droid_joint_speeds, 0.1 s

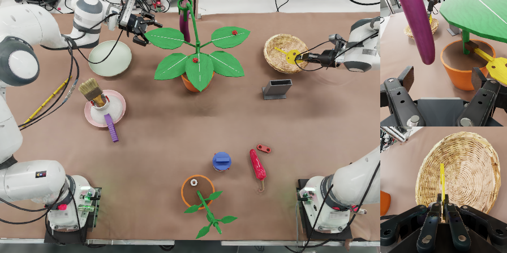R joints 2 25 -14 -124 93 130 -88, 624 -502 96, 48 62 -62, 21 -77 -60, 4. L joints 8 44 -27 -85 -57 114 130, 652 164 227, -16 -92 -35, -96 23 -16, 75. Camera -84 17 1053, 35 1 -94, 0 -100 -1

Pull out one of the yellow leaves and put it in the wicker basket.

[0.00, 0.00, 0.00, 0.00, -0.01, 0.00, 0.00, 0.99, -0.06, 0.23, -0.03, 0.23, -0.17, -0.10, -0.06, 0.12]
